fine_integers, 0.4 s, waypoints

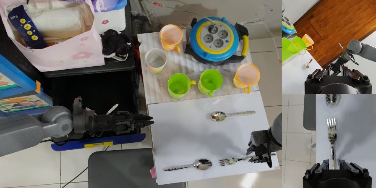R 185 -436 285, -23 6 -97, 97 8 -22, 25. L 313 -66 485, 1 -100 -8, -61 -7 79, 29. Camera 160 -29 1373, 26 -2 -97, -6 -100 0
18502,-43631,28464,-19881,-21490,1680,2516,31279,-6589,48451,15851,-5377,5044,2909

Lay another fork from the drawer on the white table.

19137,-43863,34462,-19187,-20714,455,2642,31276,-6613,48445,15858,-5374,5053,3008
